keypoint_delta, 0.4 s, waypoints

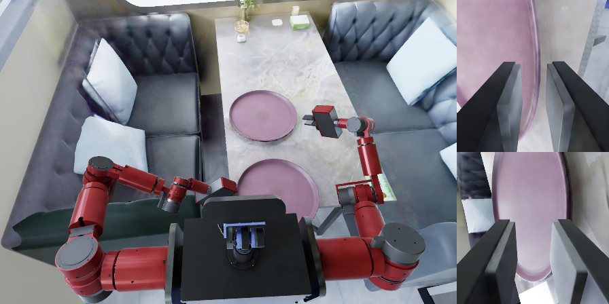R 353 959 825, -63 53 57, 46 84 -28, 20. L 2 1025 461, 64 76 11, -75 65 -13, 14. Camera 1366, -1 83 56, 100 2 0

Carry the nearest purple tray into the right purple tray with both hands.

R500500500498496501502504499 L517515502491506500499502501
